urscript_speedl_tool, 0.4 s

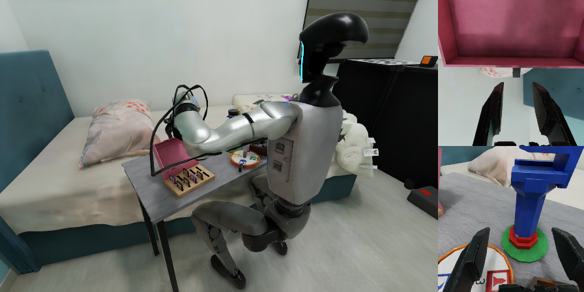R 114 383 779, -91 15 39, 39 -3 92, 75. L -173 292 635, -50 67 55, -75 -1 -67, 34. Camera 563, 0 49 87, 100 0 0

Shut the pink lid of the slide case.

speedl(in_tool([0.007, 0.013, 0.005, -0.10, 0.11, 0.03]), a=5) # right
rq_move(11) # right
speedl(in_tool([0.000, 0.000, 0.000, 0.00, 0.00, 0.00]), a=5) # left
rq_move(144) # left
